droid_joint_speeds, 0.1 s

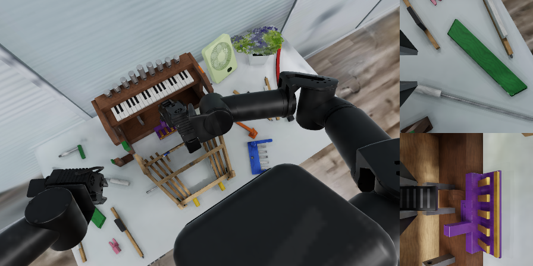R joints -49 -30 74 -101 85 -16 72, 507 -46 132, 70 0 -71, 0 100 0, 31. L joints -101 60 -131 -127 -179 -38 60, 356 278 126, -1 10 -100, 88 -47 -6, 34. Camera 163 28 848, 26 -16 -95, -52 -85 0

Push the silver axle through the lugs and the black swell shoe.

[0.00, 0.00, 0.00, 0.00, 0.00, 0.00, 0.00, 1.00, -0.25, -0.25, -0.45, -0.06, 0.00, -0.11, -0.28, 0.68]
